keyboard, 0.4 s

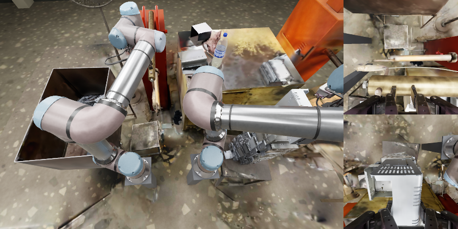R 556 537 295, 2 95 32, -100 2 0, 50. L -127 626 694, 17 98 2, -8 0 100, 31. Camera 1013, 0 87 50, 100 0 0

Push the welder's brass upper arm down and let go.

R> x41 L> f8 w1 x1
